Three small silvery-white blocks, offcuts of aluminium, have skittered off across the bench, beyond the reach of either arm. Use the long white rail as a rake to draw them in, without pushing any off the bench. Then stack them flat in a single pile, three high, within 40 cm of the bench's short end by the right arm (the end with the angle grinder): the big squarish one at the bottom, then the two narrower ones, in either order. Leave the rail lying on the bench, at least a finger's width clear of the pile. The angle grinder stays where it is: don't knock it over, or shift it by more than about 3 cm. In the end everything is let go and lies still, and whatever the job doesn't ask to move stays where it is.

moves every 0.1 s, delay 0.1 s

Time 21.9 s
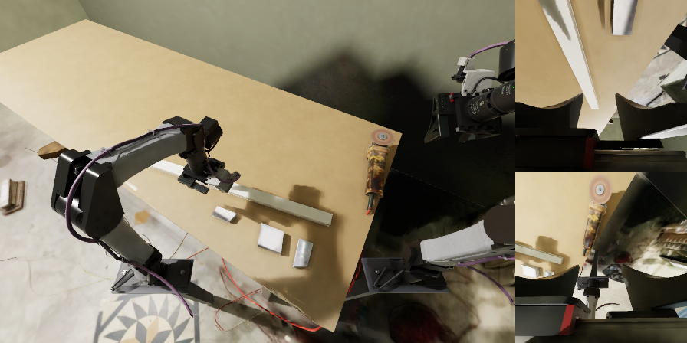C554 R620608351501588547600498500087 L449659347500600501456501410066

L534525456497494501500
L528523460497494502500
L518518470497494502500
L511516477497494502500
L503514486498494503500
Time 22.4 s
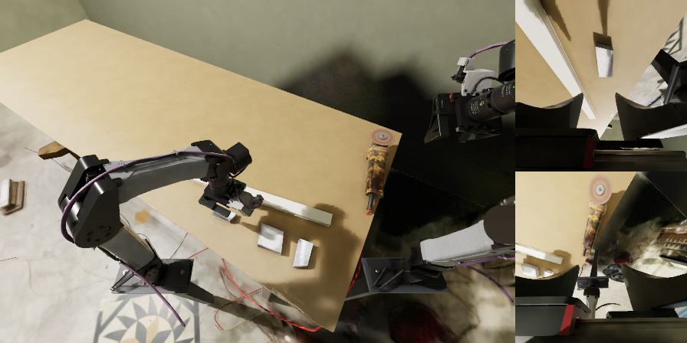C554 R620608351501588547600498500087 L463664333501600501456501410066

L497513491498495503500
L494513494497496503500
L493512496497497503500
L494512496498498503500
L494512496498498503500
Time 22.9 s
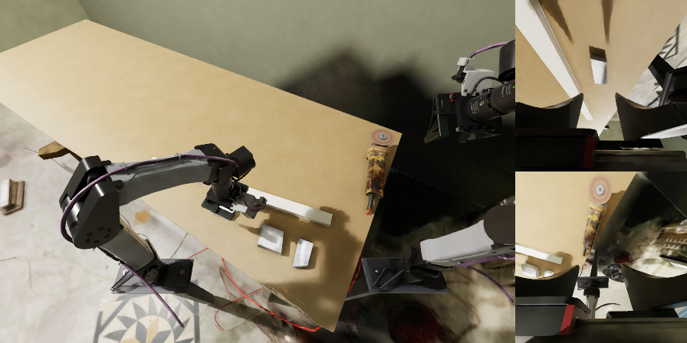C554 R620608351501588547600498500087 L464665332501600500458501409066

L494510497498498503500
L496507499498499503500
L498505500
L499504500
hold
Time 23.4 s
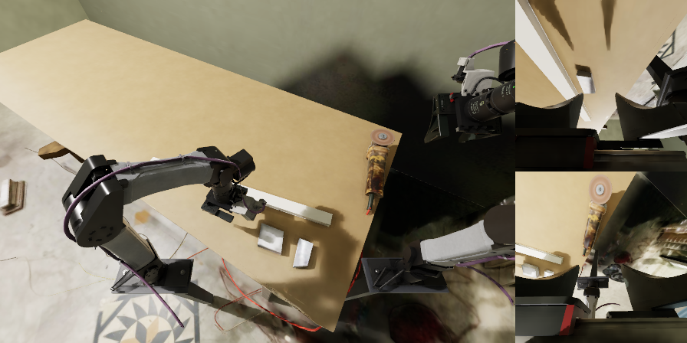C554 R620608351501588547600498500087 L463667331499600498459498409066

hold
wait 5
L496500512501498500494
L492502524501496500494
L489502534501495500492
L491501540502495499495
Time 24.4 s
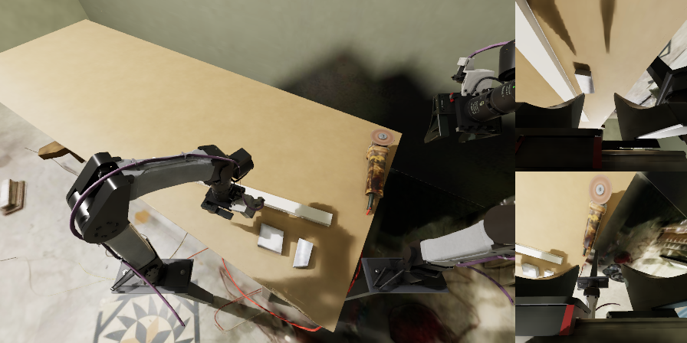C554 R620608351501588547600498500087 L460669333497600496463495407060

L497500530503499498500
L501502519503501498500
L503514510503503498500
L502526508502502498500
L497531502
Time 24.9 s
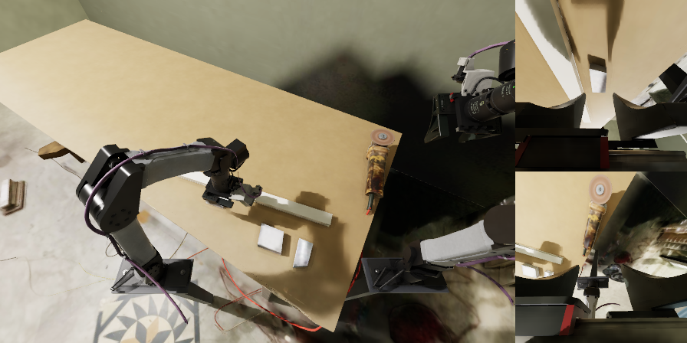C554 R620608351501588547600498500087 L461674343501600500467501406056

L493530497498501502500
L495519498
L496511499
L496506500
L496504500
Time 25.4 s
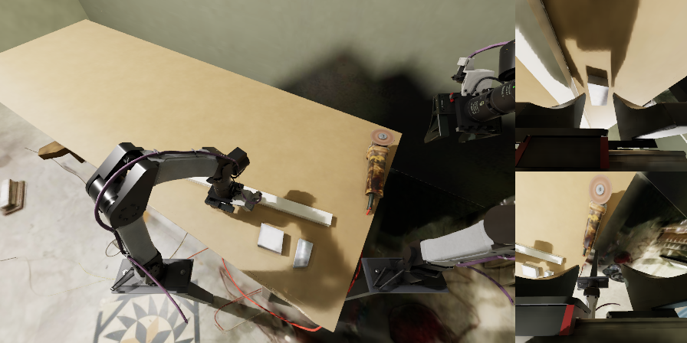C554 R620608351501588547600498500087 L460681342500600499467499406056

L496504500
L497503500
L496503500
L496503500
L497502500499501501460
L499501500500501501460
L500501501500501500462
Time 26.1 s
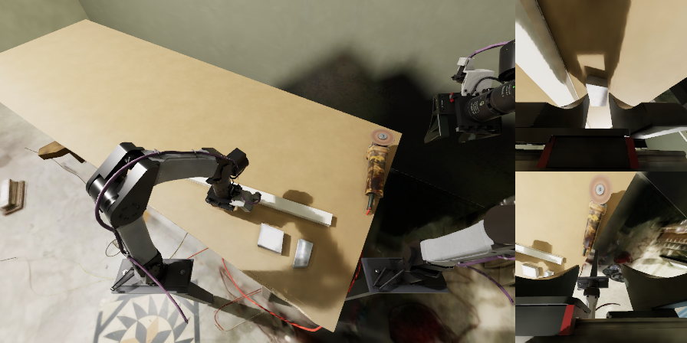C554 R620608351501588547600498500087 L459682342499600498466498406034

L499501500500500500467
L499501500500500500467
L499501500500500500467
L499486500
L499471500
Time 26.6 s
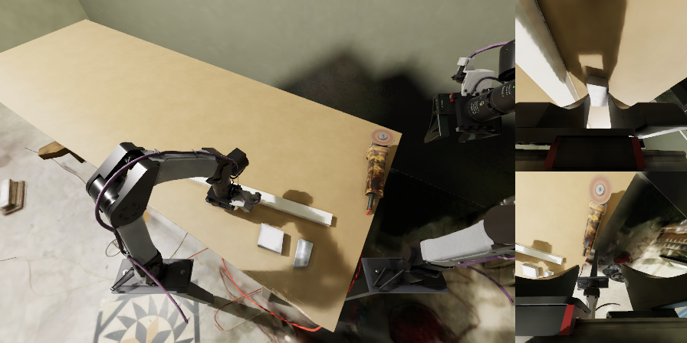C554 R620608351501588547600498500087 L459682342499600498466498406034

L501457502
L510445511505500496490
L513454514508500494490
L512468513508500494490
L507480508505500496490
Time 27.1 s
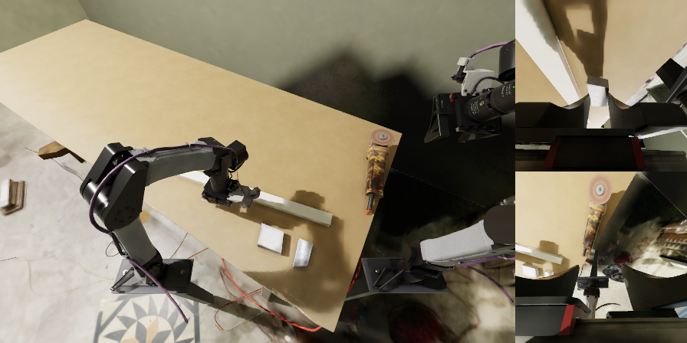C554 R620608351501588547600498500087 L458672341496600495466494406034

L506483507505500496490
L507483507505500496490
L507483508505500496490
L506485507505500496490
L504489504503500497490
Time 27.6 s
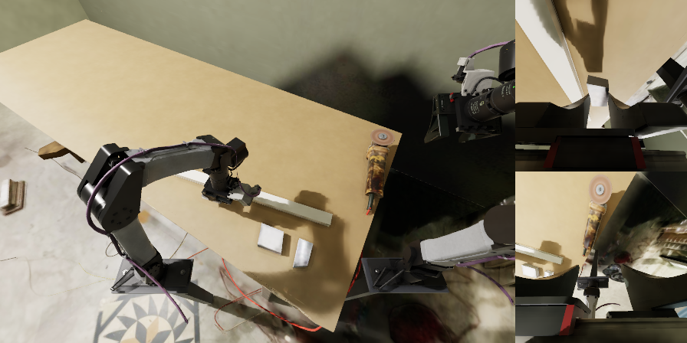C554 R620608351501588547600498500087 L458669342498600497466496406034

L501495501
hold
hold
hold
L508501493500492500490
L517501487500484500490
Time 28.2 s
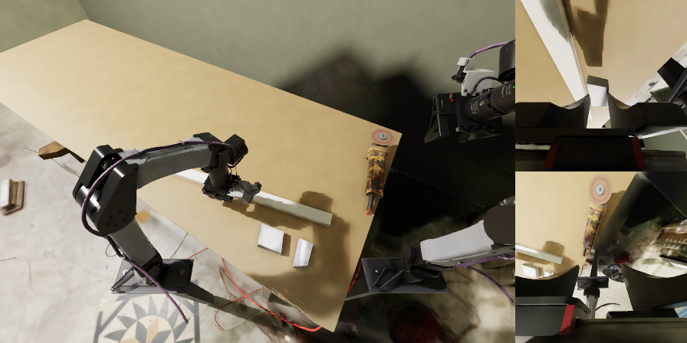C554 R620608351501588547600498500087 L459667342499600499466499406034

L523501482500476500490
L526503478499472501490
L524507476498470502490
L524510476497469502490
L524511475497468503490
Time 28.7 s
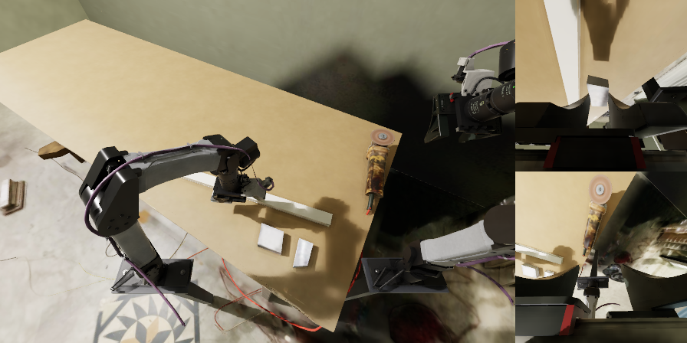C554 R620608351501588547600498500087 L469665336502600501494501400034

L524510476497468503490
L525510475497468503490
L525510475497468502490
L525511475498468502490
L525511475498468502490
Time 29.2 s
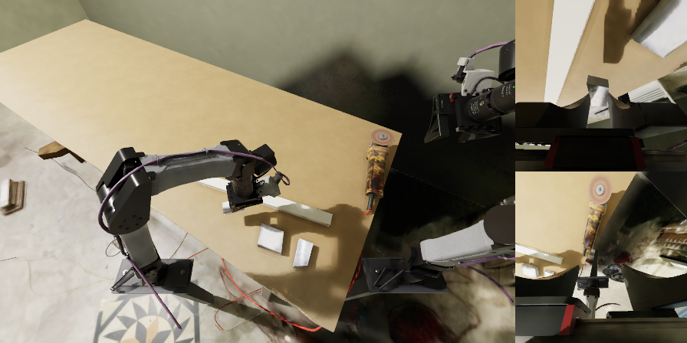C554 R620608351501588547600498500087 L479665328502600501529501404034

L525511475497468503490
L525511475497468503490
L526511475497468503490
L526511475497468503490
L526511475498468503490
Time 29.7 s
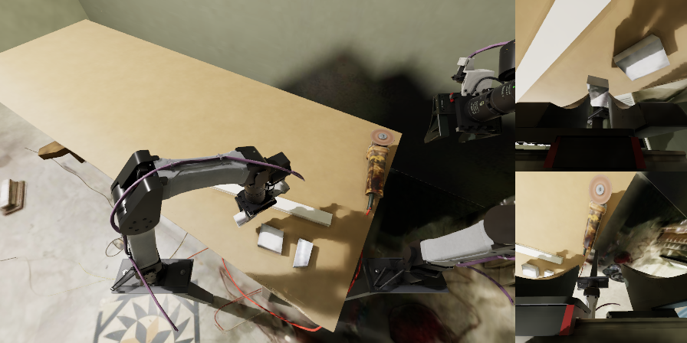C554 R620608351501588547600498500087 L489666320502600501560500420034

L526511475498468503490
L526512475498468503490
L526512475498468503490
L524519477497470503490
L522525478498472503490
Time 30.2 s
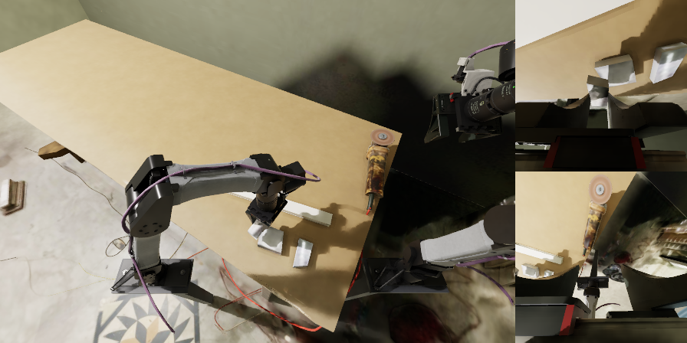C554 R620608351501588547600498500087 L500666312502600501584499446034

L514529483497479504490
L510531488498486503490
L503527492498491504490
L497525492497495505490
L493523491497497506490
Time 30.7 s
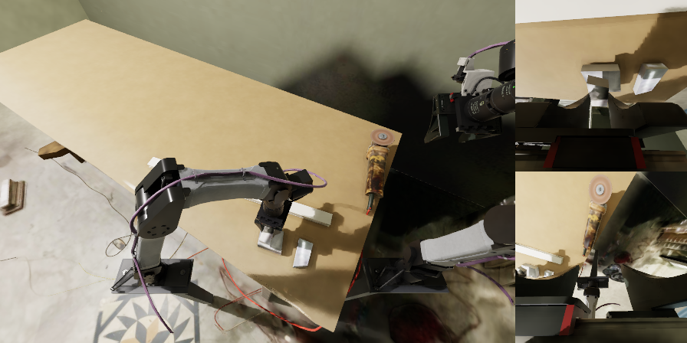C554 R620608351501588547600498500087 L505670310504600502592497461034

L493522491497498506490
L493521491497499506490
L493521491497499506490
L493521491497499506529
L493517492497499505529
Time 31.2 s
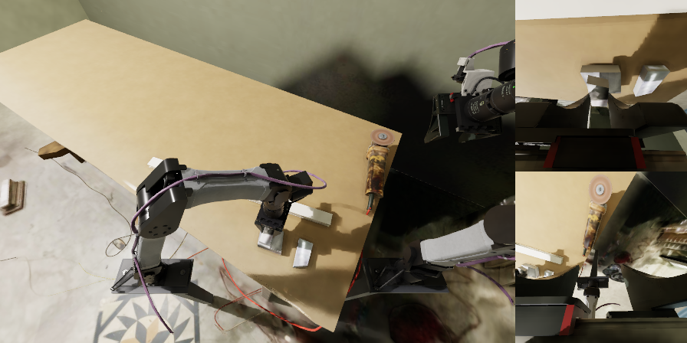C554 R620608351501588547600498500087 L504673309501600501593499463037

L496509495498500503525
L500502498
L501490499
L501481499
L503463501
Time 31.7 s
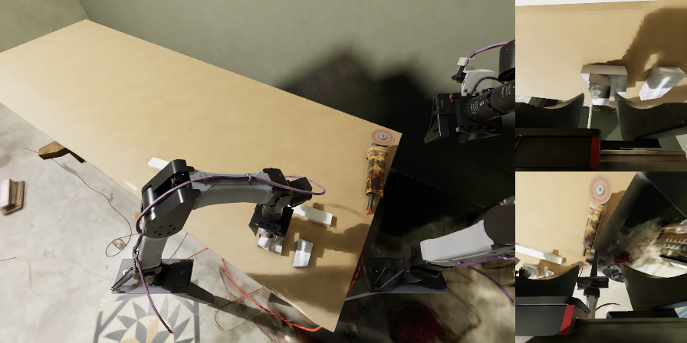C554 R620608351501588547600498500087 L501675307496600499593504463062

L509447503502500496500
L511456504502500494500
L511470504503500493500
L507480503502500494500
L506481503502500495500
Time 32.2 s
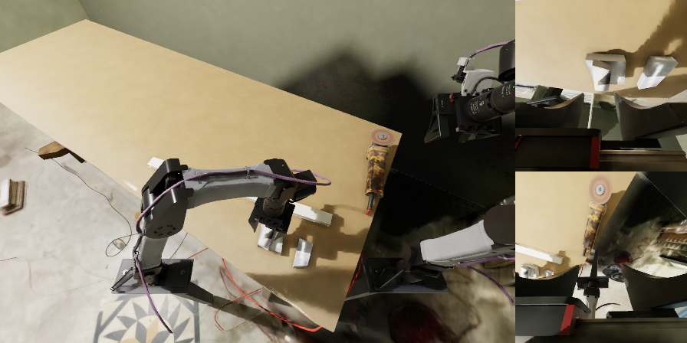C554 R620608351501588547600498500087 L502666307494600498593505463062

L506481503502500495500
L506481503502500494500
L505484502502500495500
L503488501502500496500
L502493501
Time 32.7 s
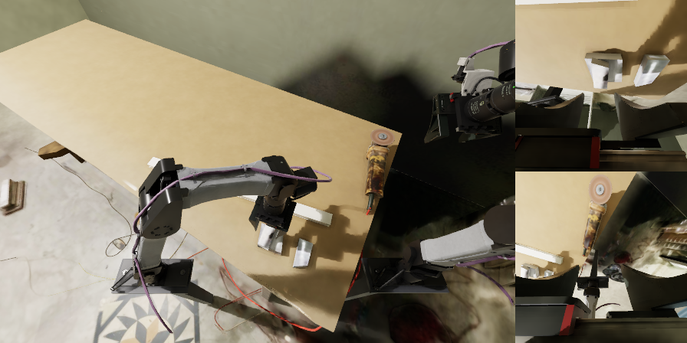C554 R620608351501588547600498500087 L504662308498600500593501463062

hold
hold
hold
L509499496
L517498492501500501500
L533501486503499500510
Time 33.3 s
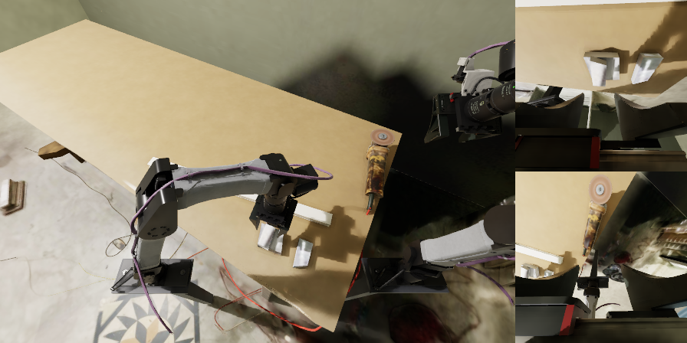C554 R620608351501588547600498500087 L506658307502600501593499463062

L543511482503499502510
L546523481503498504506
L546528483504496504500
L538533488505496504500
L532536492505496504500
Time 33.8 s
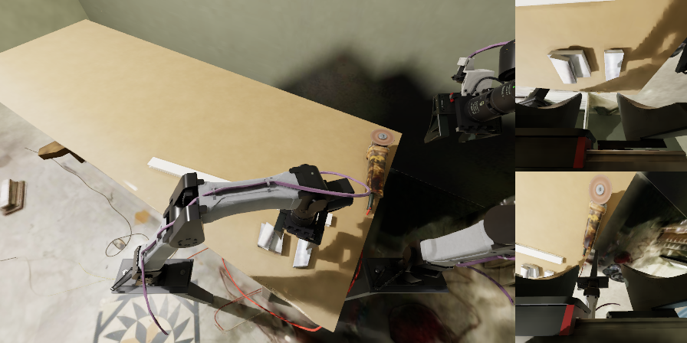C554 R620608351501588547600498500087 L525658298506600503592496462072

L521535497505496505500
L514532500504497505500
L505526503503497505500
L501521504503498505500
L498519505503499505500
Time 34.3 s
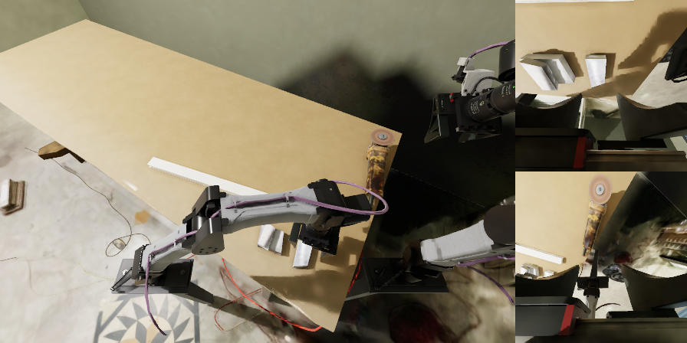C554 R620608351501588547600498500087 L533663294507600506593496465072

L498520505503500505500
L497521504502500506500
L496520504502500506500
L497518503502500505500
L498511503501500503500
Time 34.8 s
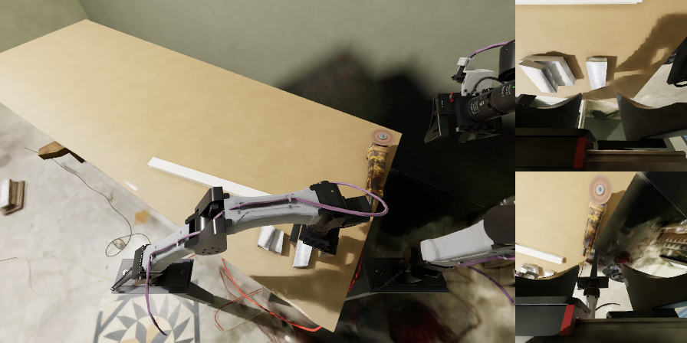C554 R620608351501588547600498500087 L533667295503600507594500465072

L499504501
L499502501
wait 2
L499516500
L498531500500499501500
L495530500
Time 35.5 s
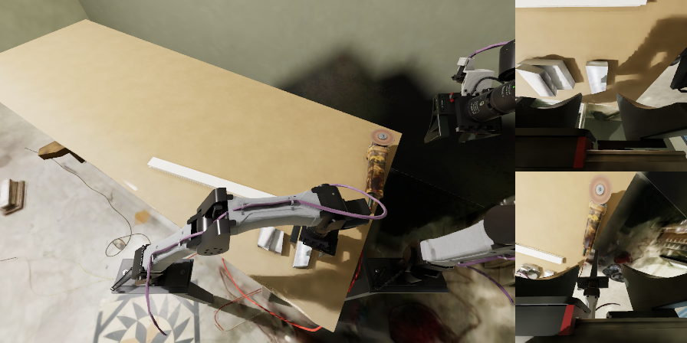C554 R620608351501588547600498500087 L534672296503600508594500465072

L493525500
L497522500
L496519500
L495513499
L497508500
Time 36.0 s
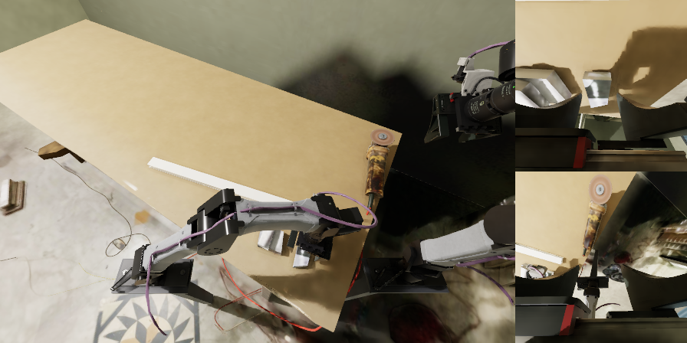C554 R620608351501588547600498500087 L533680296502600508594501465072

L496506500
L496505500
L496505500
L497504500
L497504500
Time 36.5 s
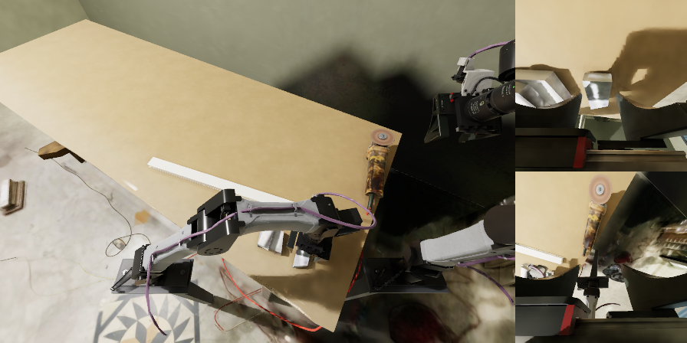C554 R620608351501588547600498500087 L533681296501600508594501465072

L498502500500499500460
L499500500500499500460
L500498500500499500460
L500497500500500499460
L501497500500500499460
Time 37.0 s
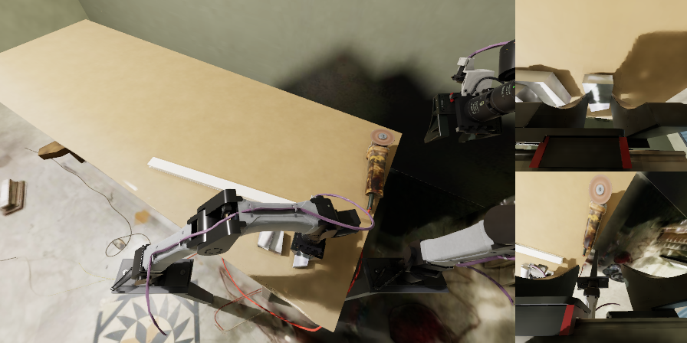C554 R620608351501588547600498500087 L532683295501600508594502466043

L500497500500500499460
L500484500
L500471500
L503459501
L512449502501500494490
L514447502501500493490
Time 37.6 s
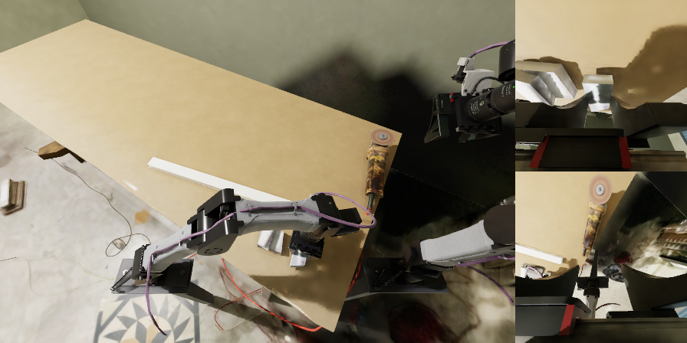C554 R620608351501588547600498500087 L529677295496600507594506466043

L511449502501500494490
L510467502500500495490
L509487502500500496490
L504502501
L503504500
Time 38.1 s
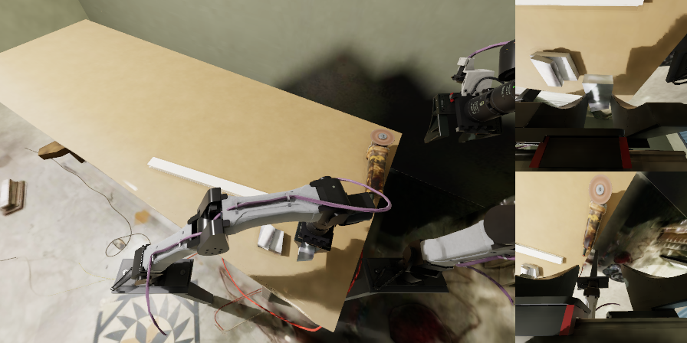C554 R620608351501588547600498500087 L532661295502600508594501466043

L501504500
L502504500
L502502500
L503499500
L503497500
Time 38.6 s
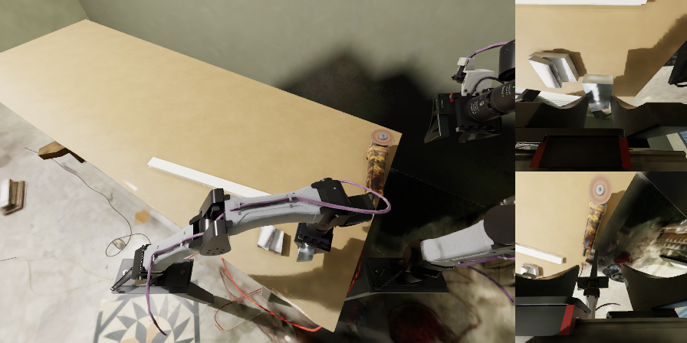C554 R620608351501588547600498500087 L533663295501600508594501466043

L502497499
L500500499
hold
hold
L490488503
L481476507
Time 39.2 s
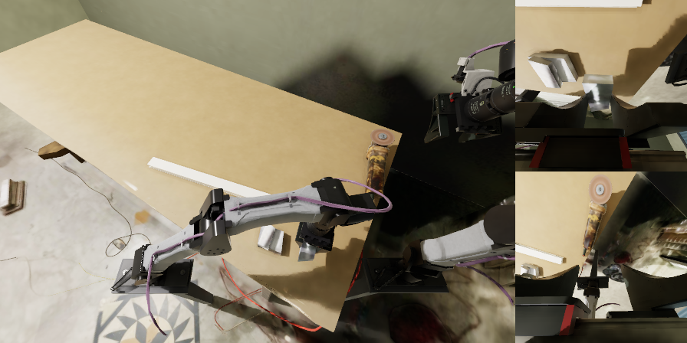C554 R620608351501588547600498500087 L533662296502600508594501466043

L470476513500502500490
L462476519500502498490
L470476517501502495490
L469481516501503495490
L466490515500503496490
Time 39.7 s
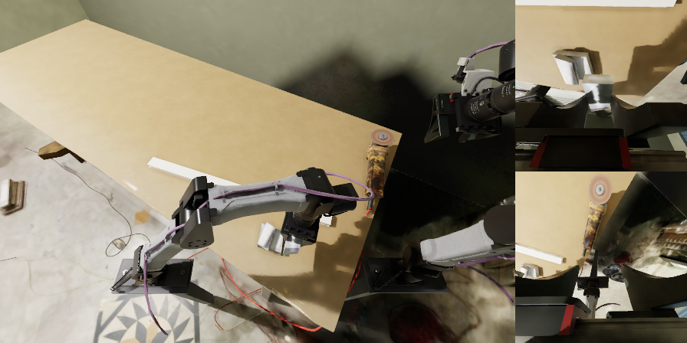C554 R620608351501588547600498500087 L522660300499600508594504466043

L467493513500503498490
L467497515500503498490
L467501515501503496490
L473499511500503497490
L480501508500503497490
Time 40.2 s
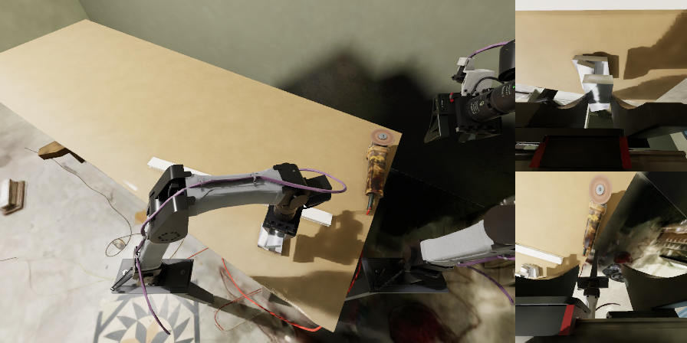C554 R620608351501588547600498500087 L509663306499600507594504465043

L487507505501503496490
L489510502500503497490
L490508501
L495503502
L496501501
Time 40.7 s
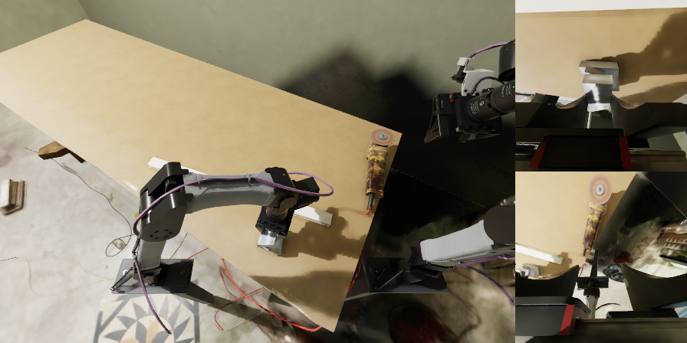C554 R620608351501588547600498500087 L506670307499600507593503463043

L496499501
L496498501
L495496501
L495496501
L495496501
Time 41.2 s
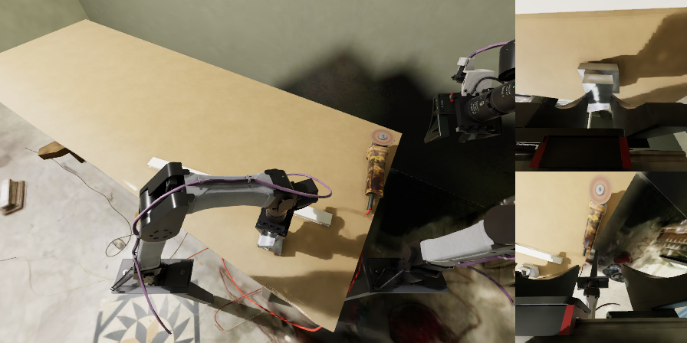C554 R620608351501588547600498500087 L506671307500600507593503463043

L495496501
L495496501500500498529
L496496500500500499529
L498496500500500499525
L501494500
L501485500
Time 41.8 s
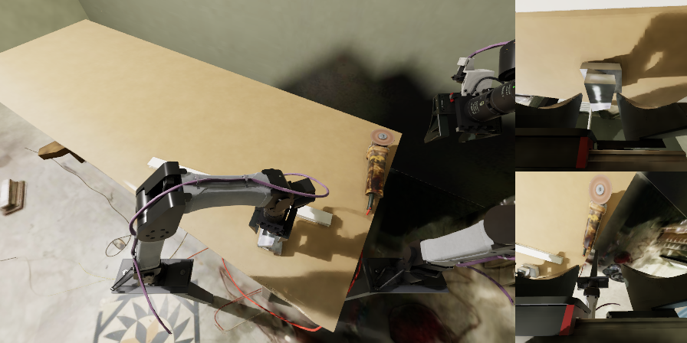C554 R620608351501588547600498500087 L505671307501600507593502463071

L501478500
L503462501
L509448503502500497500
L499445511502500495505
L484450517503500494505
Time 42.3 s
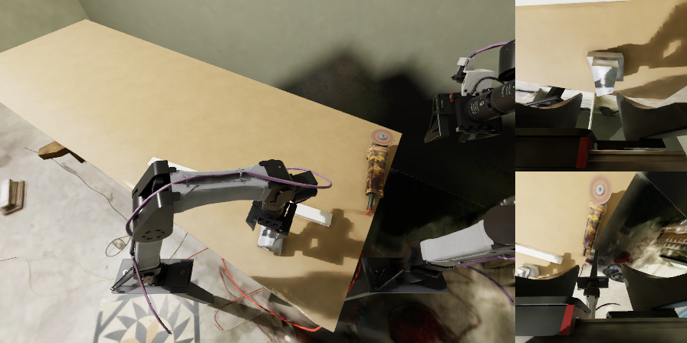C554 R620608351501588547600498500087 L502658307499600506593503463073

L471455521502500496508
L467458521502501497505
L480473514
L495486508501502498500
L504495502
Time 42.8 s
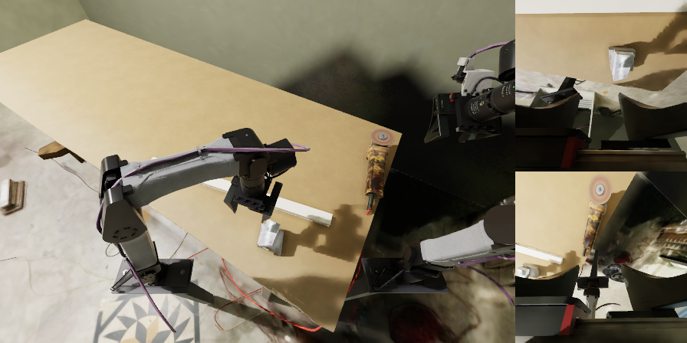C554 R620608351501588547600498500087 L491644313501600507593501464080

L505497501
L505497502
L505497502
L505498501
L503501501
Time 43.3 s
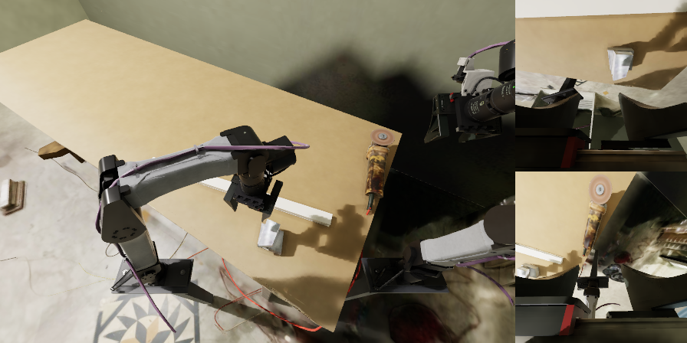C554 R620608351501588547600498500087 L491642314503600508593500463080

L502503500
L501504500
L501504500
L501502500
L500501500
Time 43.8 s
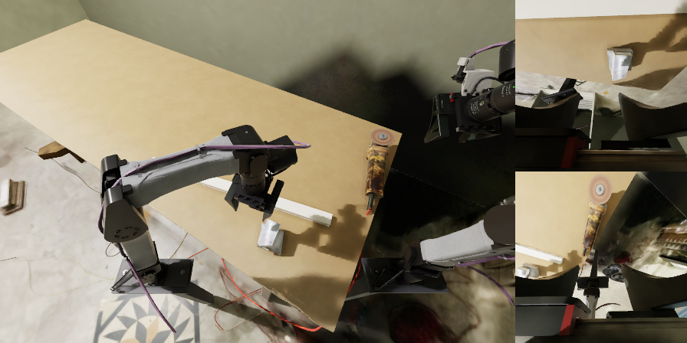C554 R620608351501588547600498500087 L492643314502600507593501463080

hold
hold
hold
hold
hold
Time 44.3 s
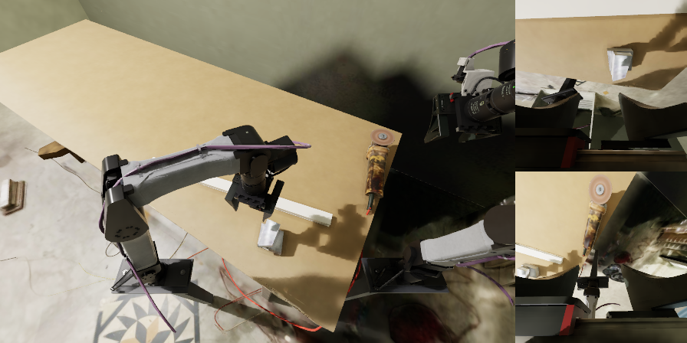C554 R620608351501588547600498500087 L492643314502600507593501463080

hold
hold
hold
hold
hold
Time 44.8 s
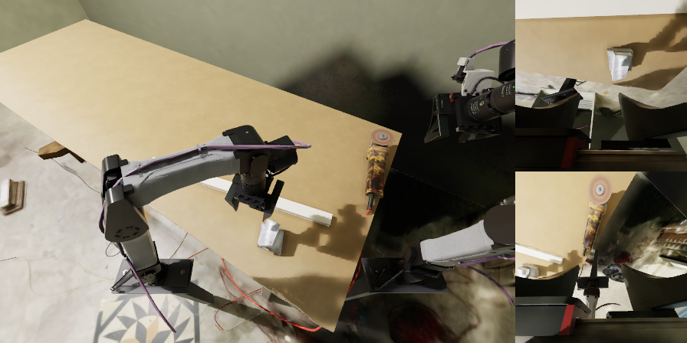C554 R620608351501588547600498500087 L492643314502600507593501463080

hold
hold
hold
hold
hold
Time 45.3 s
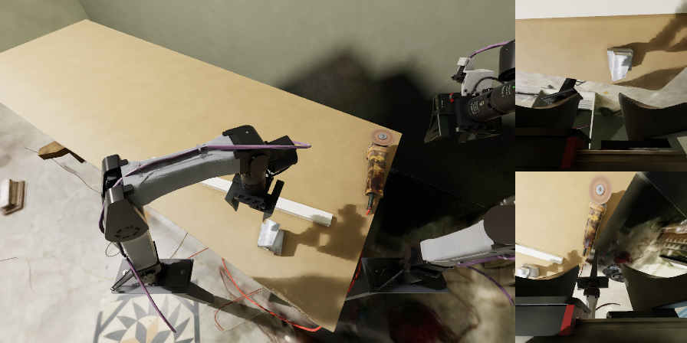C554 R620608351501588547600498500087 L492643314502600507593501463080

done
